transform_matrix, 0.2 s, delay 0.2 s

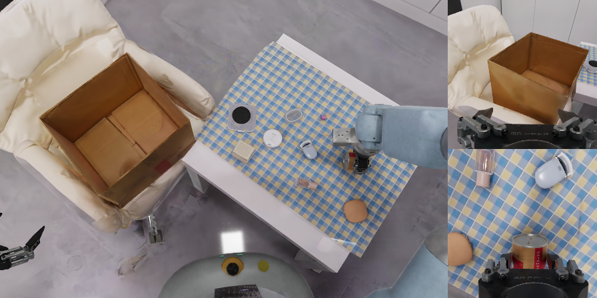R 396 -395 40, -4 -18 -98, 99 -17 -1, 56. L 294 454 257, 75 -32 -59, -38 -93 2, 104. Camera 171 18 1075, 28 -3 -96, -10 -99 0
right matrix: 0.167 0.985 -0.036 0.396 0.969 -0.171 -0.177 -0.395 -0.180 -0.005 -0.984 0.040; gripper: 0.056
left matrix: 0.550 -0.375 0.746 0.294 -0.202 -0.927 -0.317 0.454 0.810 0.024 -0.586 0.257; gripper: 0.104

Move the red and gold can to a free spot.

right matrix: 0.170 0.985 -0.033 0.398 0.969 -0.173 -0.176 -0.394 -0.179 -0.002 -0.984 0.030; gripper: 0.015
